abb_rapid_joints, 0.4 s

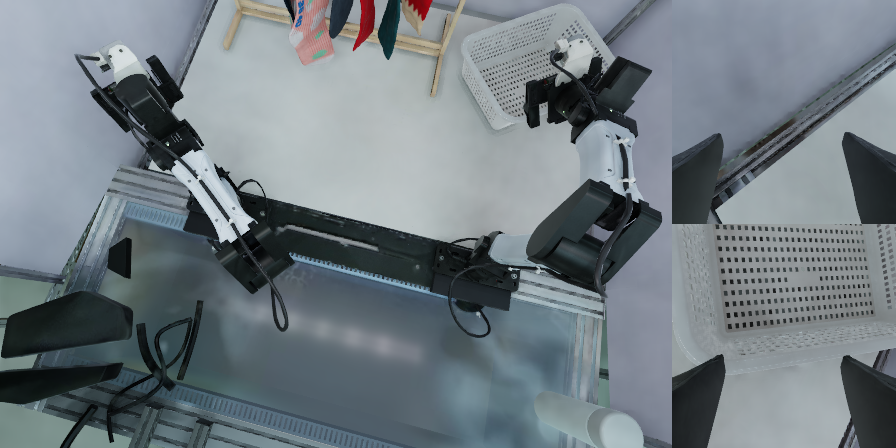R joints -14 78 54 -16 -25 -40, 379 -352 172, 78 23 -58, 46 -84 29, 88. L joints 52 24 20 -10 -2 2, 152 513 193, 57 79 -23, 80 -59 -3, 88. Camera -206 -3 874, 26 5 -96, 25 -97 1
T_ROB_R: MoveAbsJ [-14.5,77.8,53.6,-15.5,-24.6,-39.9], vmax, fine, tool0;
T_ROB_R: g_MoveTo 88.0;
T_ROB_L: MoveAbsJ [51.7,24.4,20.1,-9.6,-2.4,2.3], vmax, fine, tool0;
T_ROB_L: g_MoveTo 88.0;

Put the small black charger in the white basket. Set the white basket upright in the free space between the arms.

T_ROB_R: MoveAbsJ [-17.7,102.9,89.6,-57.3,-24.6,-88.5], vmax, fine, tool0;
T_ROB_L: MoveAbsJ [92.9,20.6,27.1,-28.3,11.1,5.3], vmax, fine, tool0;
